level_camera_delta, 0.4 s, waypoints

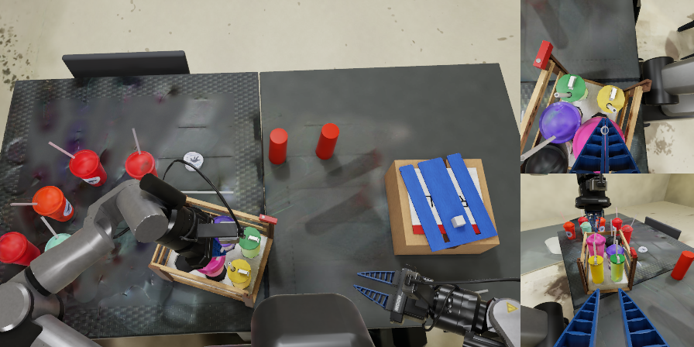R 214 992 158, -88 34 34, 36 1 93, 23. L -97 1041 233, 51 86 -9, 0 -10 -99, 1. Camera 1308, -1 92 38, 100 1 0

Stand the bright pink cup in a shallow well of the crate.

R500500500500500500501 L501513499503495502499
